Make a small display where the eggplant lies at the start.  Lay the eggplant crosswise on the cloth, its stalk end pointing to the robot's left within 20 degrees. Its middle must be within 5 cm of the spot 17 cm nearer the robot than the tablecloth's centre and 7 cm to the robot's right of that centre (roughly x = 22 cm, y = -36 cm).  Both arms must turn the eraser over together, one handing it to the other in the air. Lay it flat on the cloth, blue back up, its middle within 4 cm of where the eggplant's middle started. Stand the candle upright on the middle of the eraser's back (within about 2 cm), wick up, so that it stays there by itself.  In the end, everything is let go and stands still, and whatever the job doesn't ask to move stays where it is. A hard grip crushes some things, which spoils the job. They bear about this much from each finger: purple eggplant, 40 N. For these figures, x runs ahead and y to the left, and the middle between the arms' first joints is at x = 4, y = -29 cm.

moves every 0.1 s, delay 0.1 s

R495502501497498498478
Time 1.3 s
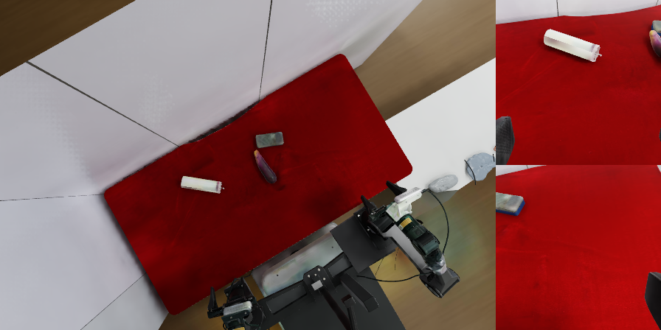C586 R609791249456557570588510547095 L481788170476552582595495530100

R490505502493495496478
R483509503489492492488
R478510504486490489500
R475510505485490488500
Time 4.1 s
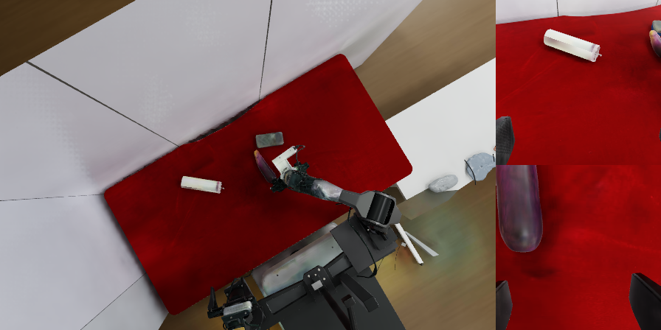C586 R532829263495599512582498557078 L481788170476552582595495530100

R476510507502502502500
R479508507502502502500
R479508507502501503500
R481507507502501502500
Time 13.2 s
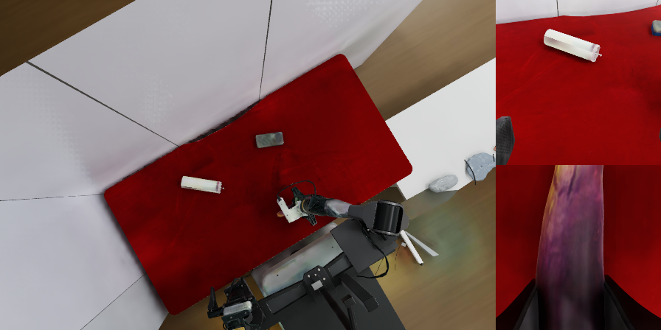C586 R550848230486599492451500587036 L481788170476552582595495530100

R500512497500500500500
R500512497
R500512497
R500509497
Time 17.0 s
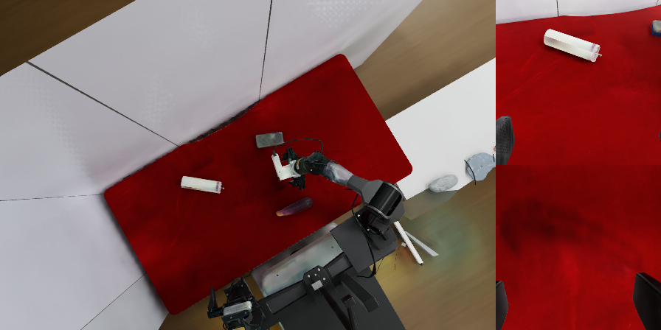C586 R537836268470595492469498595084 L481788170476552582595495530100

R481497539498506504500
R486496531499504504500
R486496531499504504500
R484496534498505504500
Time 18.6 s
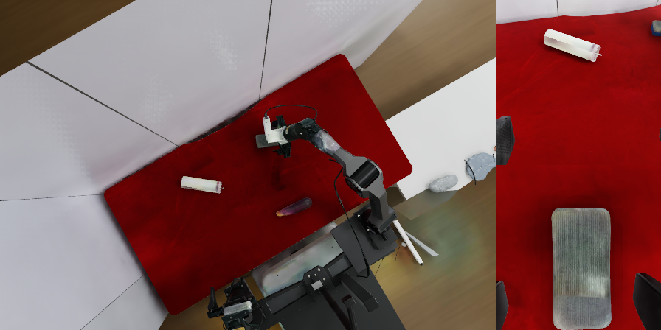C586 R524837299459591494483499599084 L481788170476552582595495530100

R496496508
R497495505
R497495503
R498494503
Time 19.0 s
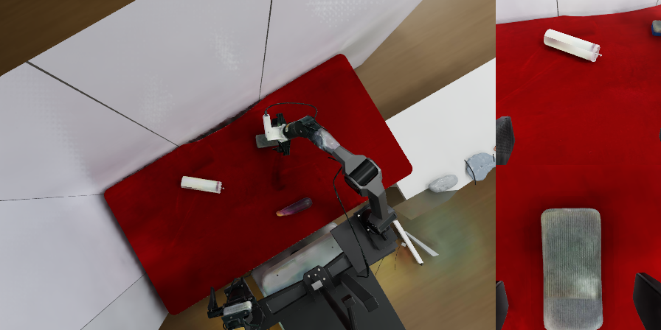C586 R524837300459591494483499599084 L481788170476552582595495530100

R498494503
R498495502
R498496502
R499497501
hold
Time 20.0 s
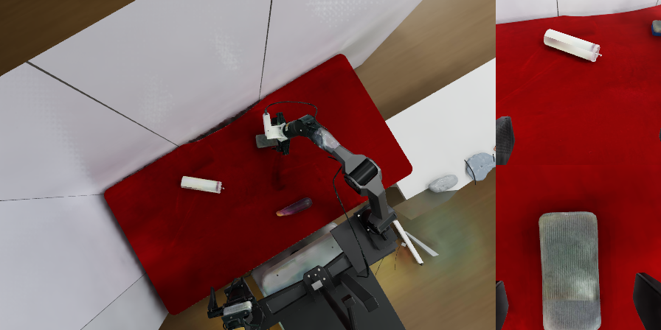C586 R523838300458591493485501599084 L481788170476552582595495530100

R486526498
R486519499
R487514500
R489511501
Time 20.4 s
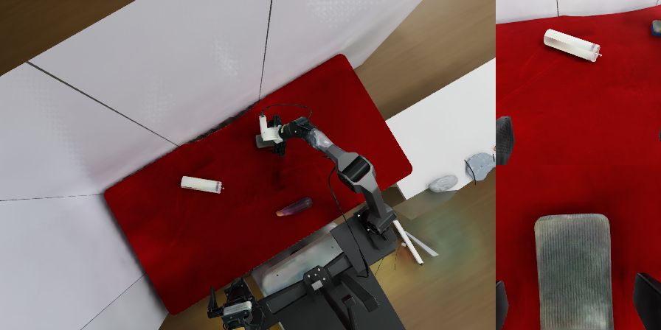C586 R520847299459591492486503599084 L481788170476552582595495530100

R491509501
R491508500
R491508500
R491508500502500501500
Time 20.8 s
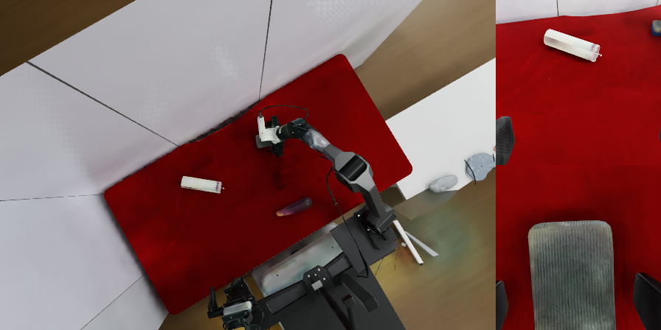C586 R518850299459591492486502599084 L481788170476552582595495530100

R492508500
R493505500
R494502501
R495500501
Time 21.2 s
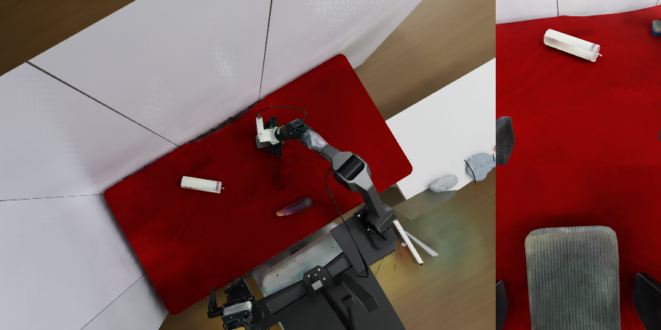C586 R517852299459591492486502599084 L481788170476552582595495530100

R496500501
R496500501
R496500501502500501460
R497500500502500501460
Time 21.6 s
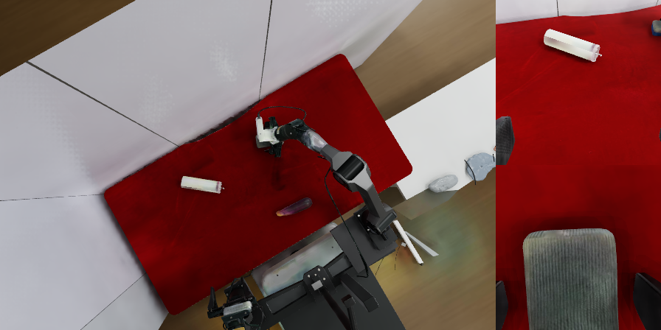C586 R517852299458591493486501599070 L481788170476552582595495530100

R498501499501500500460
R500501499500500500460
R501501499500500499460
R501501499500500499460
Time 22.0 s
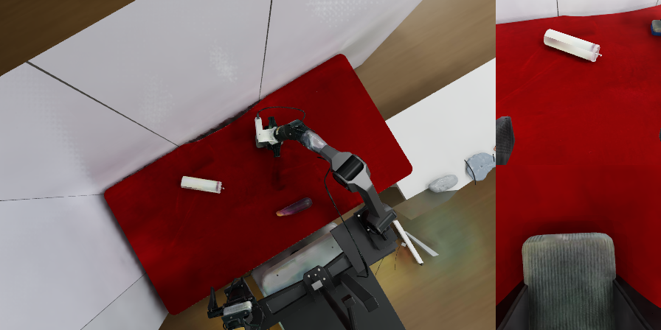C586 R516851300458590494486500599048 L481788170476552582595495530100

R501501499500500500460
hold
hold
hold
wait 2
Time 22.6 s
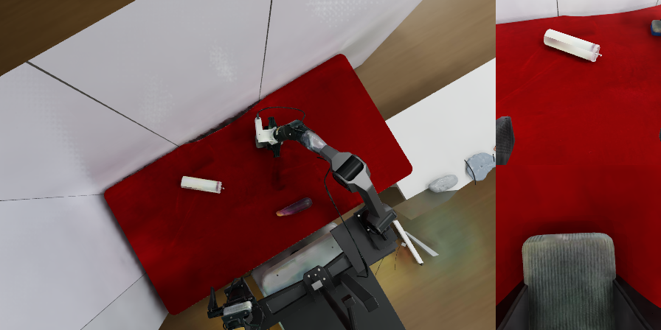C586 R516851299458590494487500599048 L481788170476552582595495530100

hold
R501486499499500500490 L501500504497500497484
R500471499498502500490 L503500508495500494484
R501460497494508502490 L505499515492500489492
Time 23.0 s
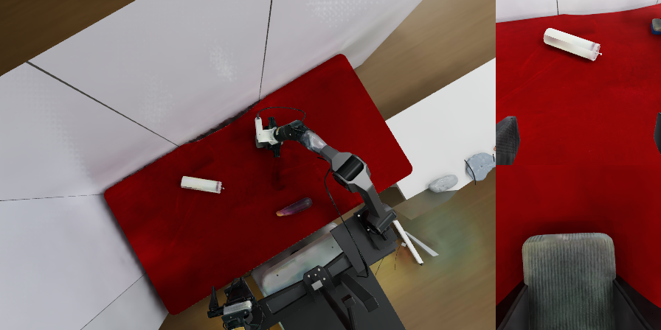C586 R516849299458590494488502599048 L481789171478556580595494530085

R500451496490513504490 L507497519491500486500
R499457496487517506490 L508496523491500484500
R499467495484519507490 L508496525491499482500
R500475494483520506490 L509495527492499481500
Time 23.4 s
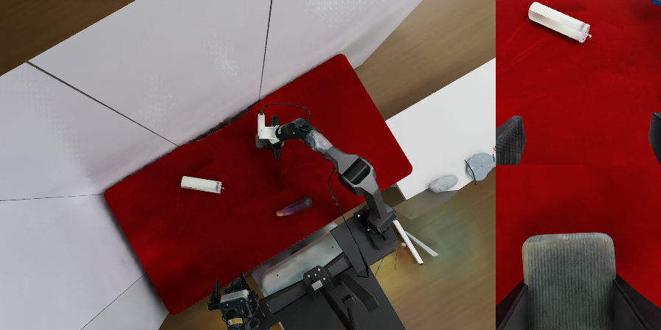C586 R515838298451587491505514599043 L484789177489569571593482531085

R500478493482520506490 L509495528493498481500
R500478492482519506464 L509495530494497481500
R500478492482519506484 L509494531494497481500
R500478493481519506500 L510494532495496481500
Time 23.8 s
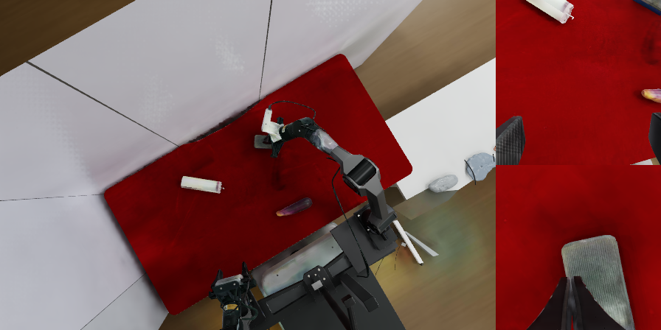C586 R516834296445583487523530593000 L486789185501576564588469535085

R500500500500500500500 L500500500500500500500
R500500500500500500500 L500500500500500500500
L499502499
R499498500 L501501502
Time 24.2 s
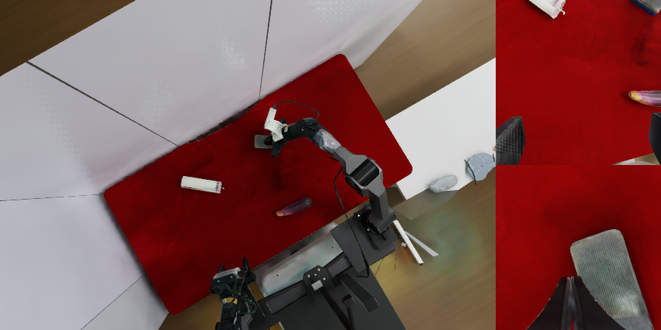C586 R516833295444581486527535590000 L487789187504577563586466537085

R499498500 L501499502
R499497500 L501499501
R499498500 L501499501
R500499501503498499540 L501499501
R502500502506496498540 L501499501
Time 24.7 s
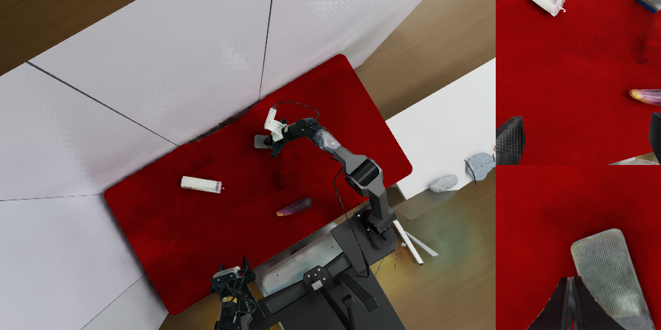C586 R516833295444581486528535590011 L487790187504578563587466537085

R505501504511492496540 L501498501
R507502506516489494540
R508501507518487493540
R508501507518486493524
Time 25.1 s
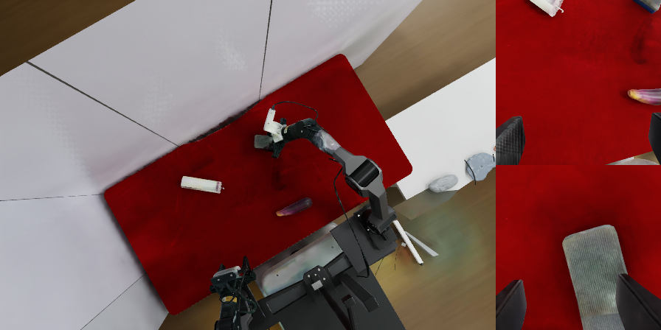C586 R518834296450586491520521596080 L487789187505578563587465536085

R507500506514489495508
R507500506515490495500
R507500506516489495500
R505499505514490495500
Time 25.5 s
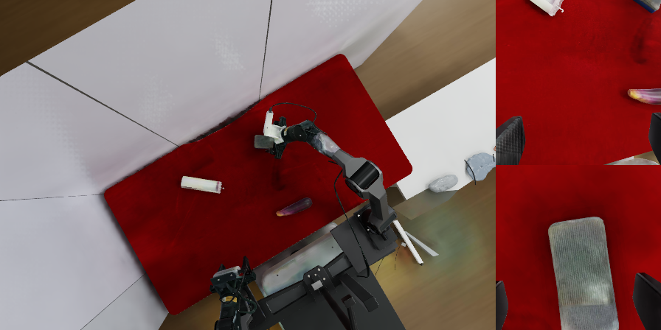C586 R521836297456590498511507599084 L487789187505578563587465536085

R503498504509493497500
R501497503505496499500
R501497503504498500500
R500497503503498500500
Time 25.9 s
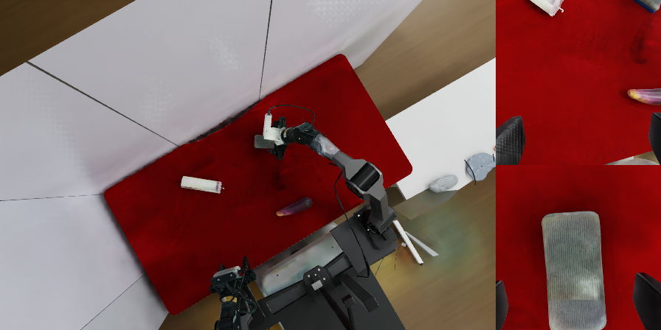C586 R521836297457590500508504600084 L487789187505578563586465536085

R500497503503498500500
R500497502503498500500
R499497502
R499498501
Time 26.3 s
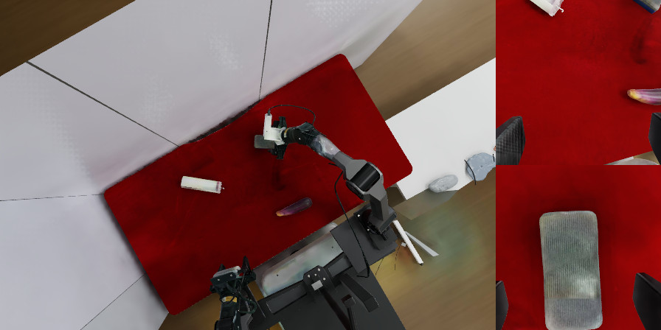C586 R521835298457590502506501600084 L487789187505578563586465536085

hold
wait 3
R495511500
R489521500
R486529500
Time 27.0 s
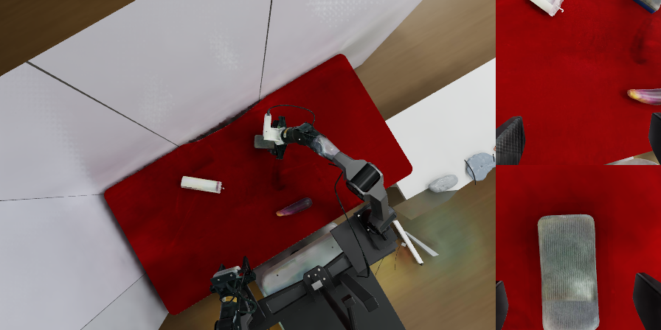C586 R520836298457590503506500600084 L487789187505578563586465536085

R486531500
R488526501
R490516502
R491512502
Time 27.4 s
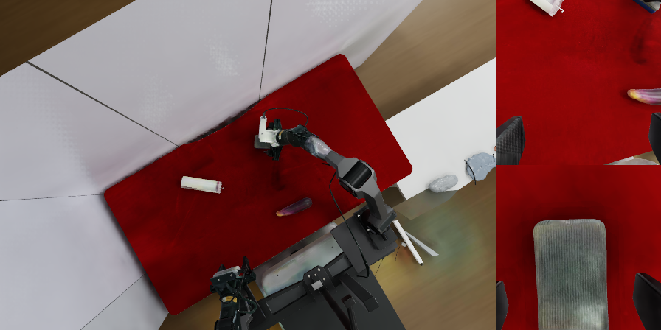C586 R517846298459591502505500600084 L487789187505578563586465536085

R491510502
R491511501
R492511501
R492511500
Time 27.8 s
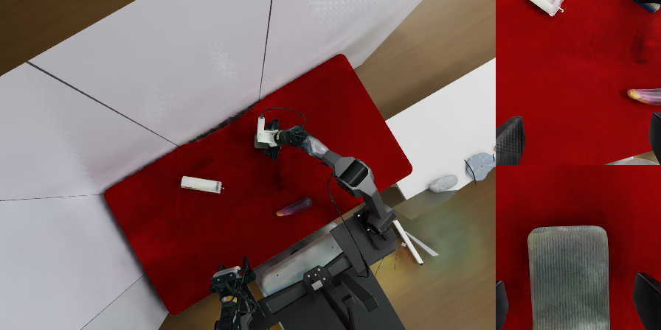C586 R516848298458591503505500600084 L487789187505578563586465536085

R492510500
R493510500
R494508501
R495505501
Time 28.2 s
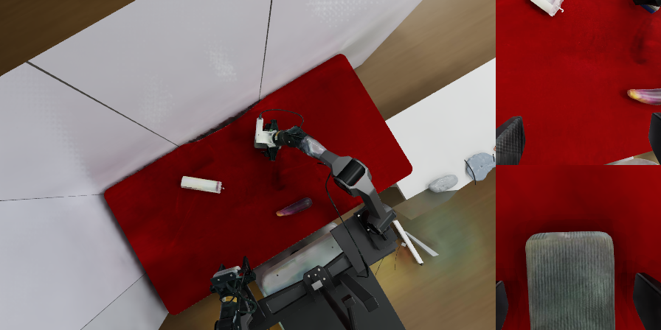C586 R515851298458591502505500600084 L487789187505578563586465536085

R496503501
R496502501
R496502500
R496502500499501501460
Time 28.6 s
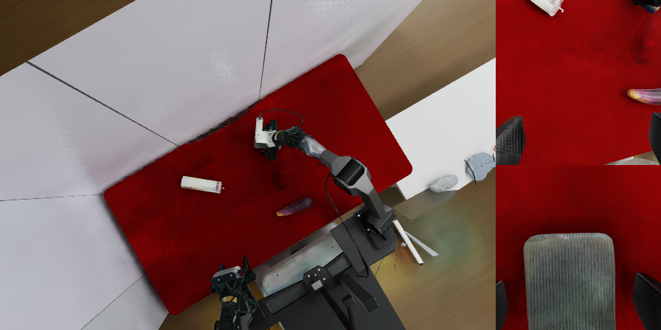C586 R514851298458591503505500600084 L487789187505578563586465536085

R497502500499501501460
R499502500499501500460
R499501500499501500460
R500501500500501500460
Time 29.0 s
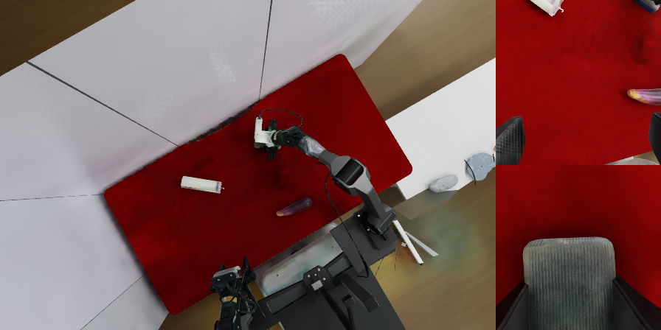C586 R513851298457590502506500600048 L487789187505578563586465536085

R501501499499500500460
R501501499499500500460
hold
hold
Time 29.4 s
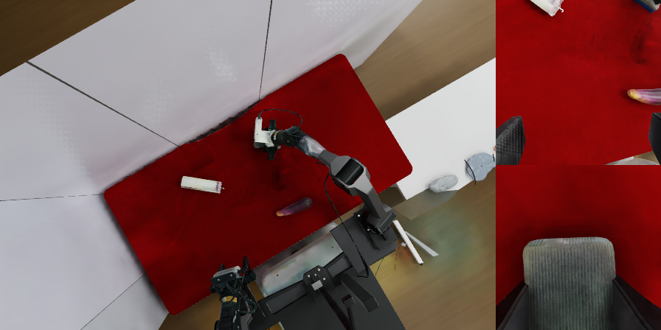C586 R513851298457590502506500600048 L487789187505578563586465536085

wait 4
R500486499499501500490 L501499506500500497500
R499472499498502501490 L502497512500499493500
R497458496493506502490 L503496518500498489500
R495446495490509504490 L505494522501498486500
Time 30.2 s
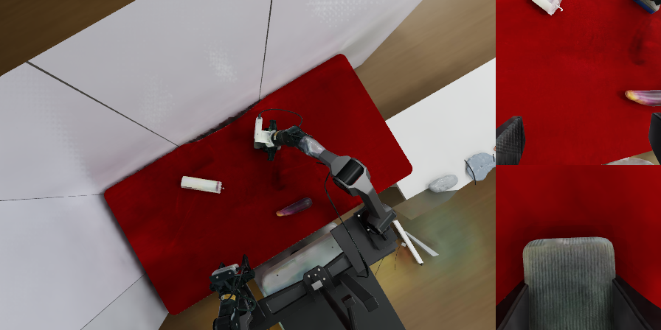C586 R513846296457590498509507599048 L487789191509578562583459539085

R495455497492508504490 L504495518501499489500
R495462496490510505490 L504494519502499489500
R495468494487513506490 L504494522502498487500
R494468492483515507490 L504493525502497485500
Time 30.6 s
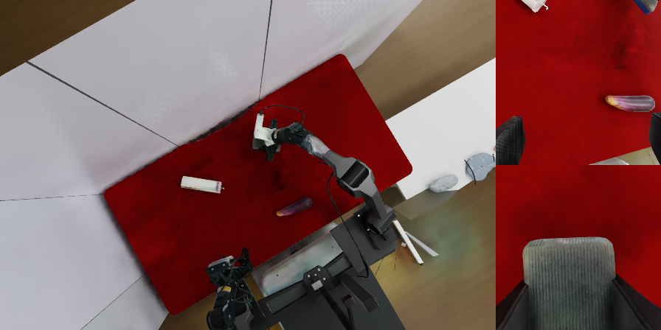C586 R512838294454588493518517597048 L488788196517577562577450541085

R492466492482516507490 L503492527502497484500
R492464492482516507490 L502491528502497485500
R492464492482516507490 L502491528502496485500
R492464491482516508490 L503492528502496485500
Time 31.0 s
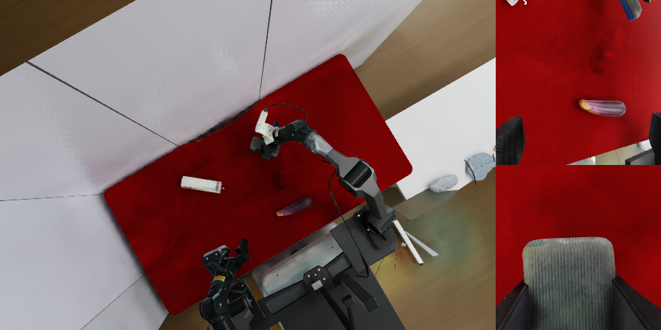C586 R509830291447583484533538586048 L489787204528573562566438543085

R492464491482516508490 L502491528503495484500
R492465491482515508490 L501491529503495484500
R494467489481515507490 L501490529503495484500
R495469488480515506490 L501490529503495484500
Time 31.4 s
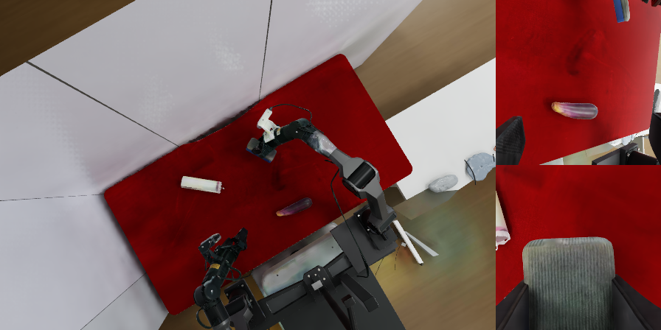C586 R506822289437575479543556571048 L490786213539568562552428546085

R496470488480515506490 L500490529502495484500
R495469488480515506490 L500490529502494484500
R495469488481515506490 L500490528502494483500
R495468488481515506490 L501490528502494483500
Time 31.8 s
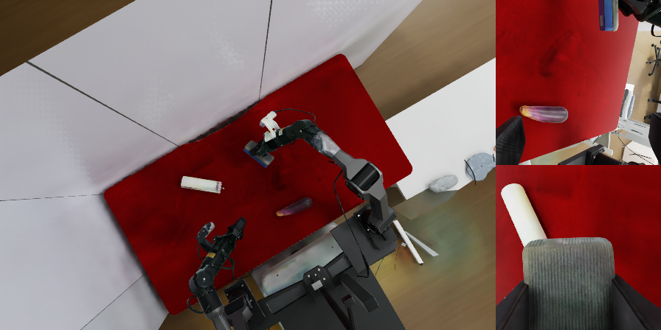C586 R504814285429566475550572549048 L491784222547560564536420549085

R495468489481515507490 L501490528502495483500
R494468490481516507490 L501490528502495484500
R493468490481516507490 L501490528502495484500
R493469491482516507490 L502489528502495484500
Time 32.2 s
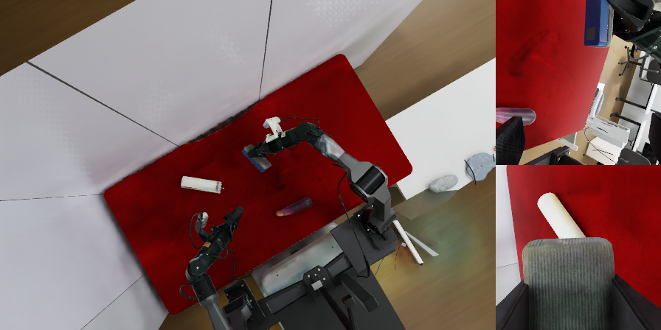C586 R502807282421556474551583523048 L491783230553552567519416550085

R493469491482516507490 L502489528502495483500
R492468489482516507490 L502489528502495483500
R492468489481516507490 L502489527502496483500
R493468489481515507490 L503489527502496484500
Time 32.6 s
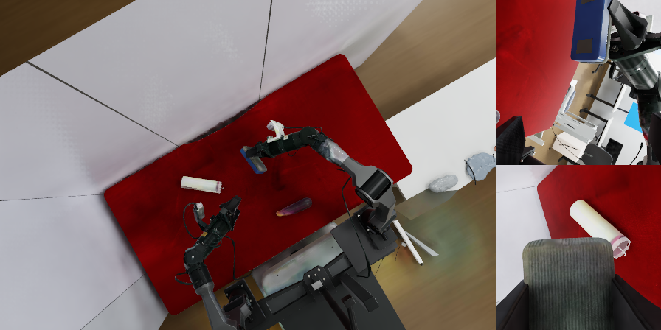C586 R499798279413545480547588493048 L491781240558540571498414551085

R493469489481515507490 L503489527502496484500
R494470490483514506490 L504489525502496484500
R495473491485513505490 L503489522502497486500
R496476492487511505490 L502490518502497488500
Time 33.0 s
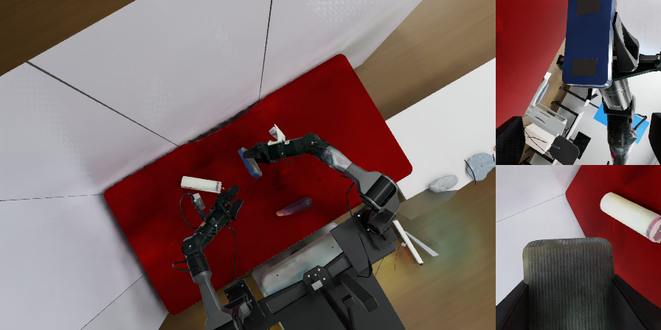C586 R497792276408537486539587470048 L492779248561531573483415550085

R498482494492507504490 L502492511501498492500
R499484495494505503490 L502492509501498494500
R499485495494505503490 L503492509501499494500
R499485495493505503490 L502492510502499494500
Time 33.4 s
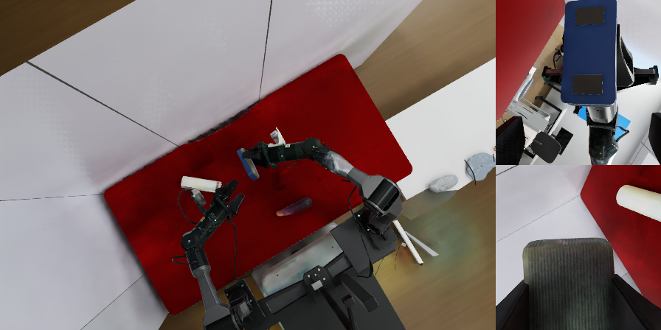C586 R496789276406534490535585461048 L492778251562527574477417550085

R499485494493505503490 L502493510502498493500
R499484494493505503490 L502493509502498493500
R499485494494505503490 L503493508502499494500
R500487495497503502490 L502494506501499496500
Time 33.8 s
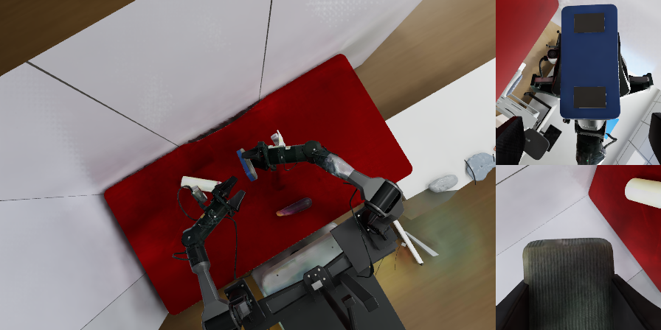C586 R496787275405531493531583453048 L492778254562523575471418549085

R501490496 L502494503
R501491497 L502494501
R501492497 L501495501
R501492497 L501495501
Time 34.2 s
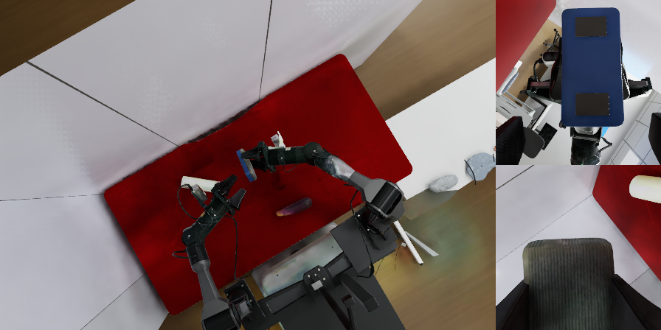C586 R496786275405531494530582452048 L492778254562523575470419550085

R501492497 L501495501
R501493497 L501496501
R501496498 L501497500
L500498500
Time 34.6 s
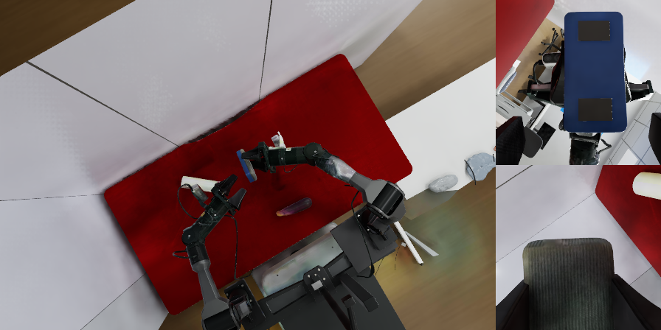C586 R496784274405530494529583452048 L492777255562522575469419549085

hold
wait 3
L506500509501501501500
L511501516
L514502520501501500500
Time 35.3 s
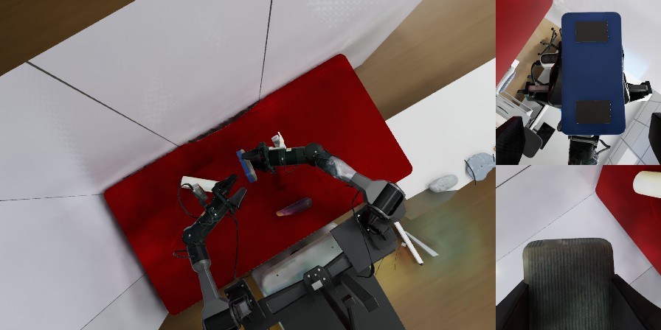C586 R496784274405530494529583452048 L494776257562521575470418548085

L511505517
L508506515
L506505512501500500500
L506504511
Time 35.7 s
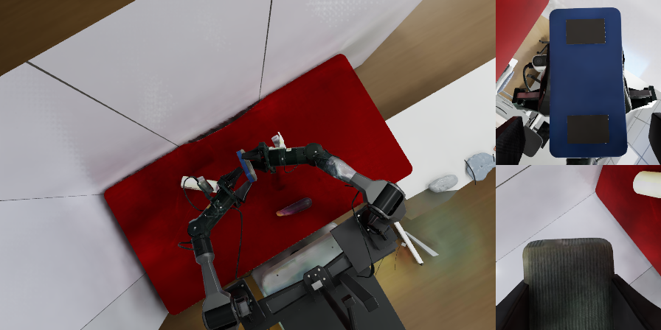C586 R496784274405530494529583452048 L498777262563520575470417547085

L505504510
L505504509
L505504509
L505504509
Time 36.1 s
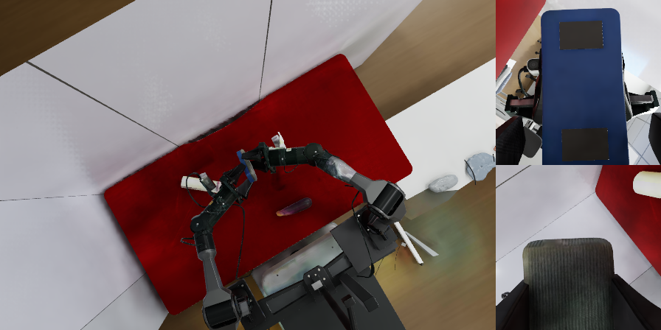C586 R496784274405530494529583452048 L500777265563520575470417547085

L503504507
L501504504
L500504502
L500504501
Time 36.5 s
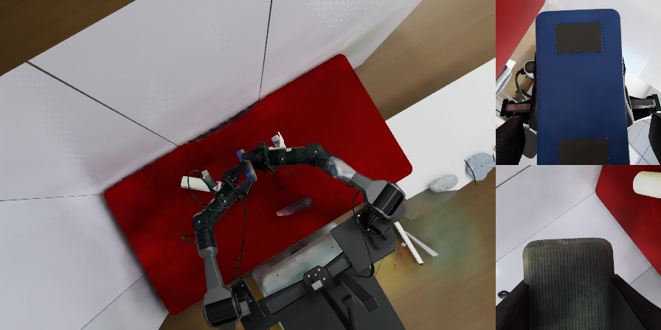C586 R496784274405530494529583452048 L500777266563520575470417546085

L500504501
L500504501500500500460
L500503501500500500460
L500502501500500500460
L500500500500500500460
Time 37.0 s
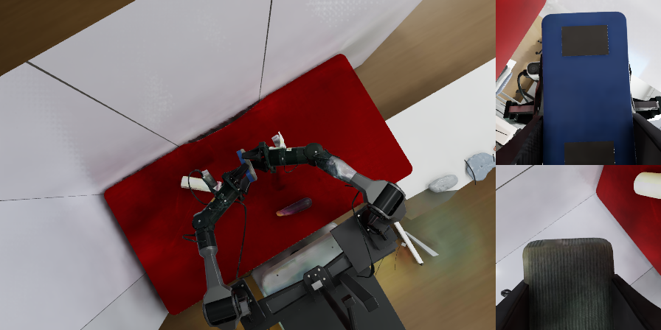C586 R496784274405530494529583452048 L500778266563520575470417547055

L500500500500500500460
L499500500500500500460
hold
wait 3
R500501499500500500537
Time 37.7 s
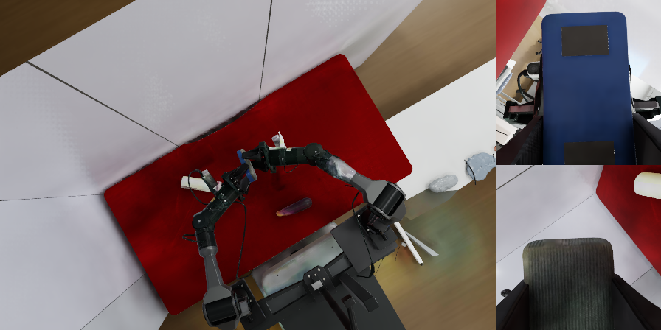C586 R496784274405530494529583452051 L500778266563520575470417547054

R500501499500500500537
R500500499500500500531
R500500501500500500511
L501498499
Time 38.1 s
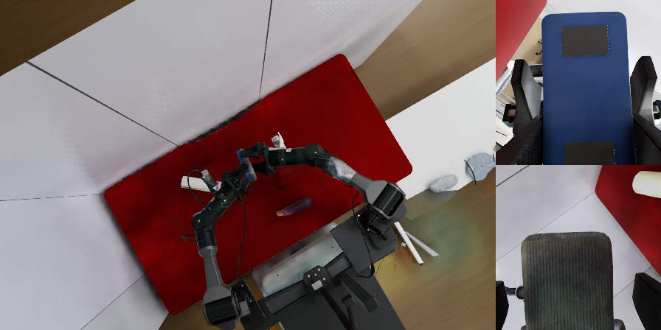C586 R496784273405530494530583452084 L500778266562520576470417547054

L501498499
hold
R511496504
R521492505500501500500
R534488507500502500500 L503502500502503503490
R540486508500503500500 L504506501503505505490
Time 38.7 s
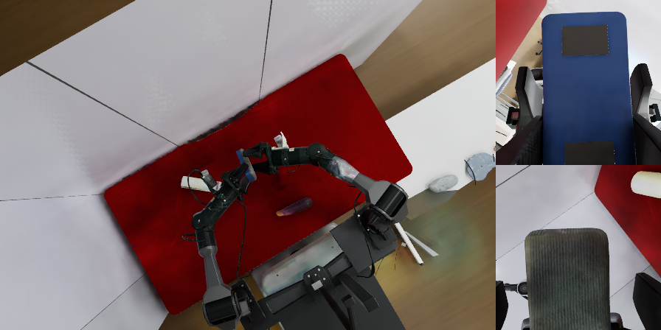C586 R503782275405530495529583453084 L500778266563520575471416546054

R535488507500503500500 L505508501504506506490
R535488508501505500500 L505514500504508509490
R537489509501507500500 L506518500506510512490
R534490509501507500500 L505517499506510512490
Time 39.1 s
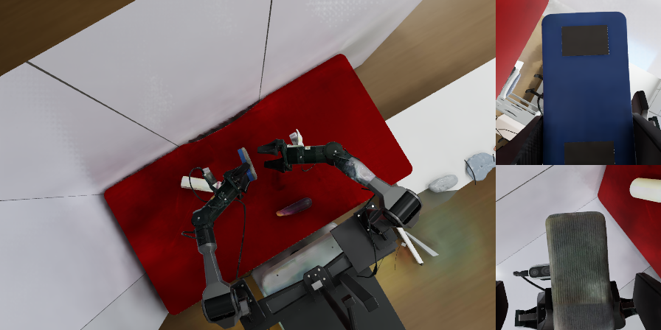C586 R513778277405530500527584453084 L501781267566521572481412544054

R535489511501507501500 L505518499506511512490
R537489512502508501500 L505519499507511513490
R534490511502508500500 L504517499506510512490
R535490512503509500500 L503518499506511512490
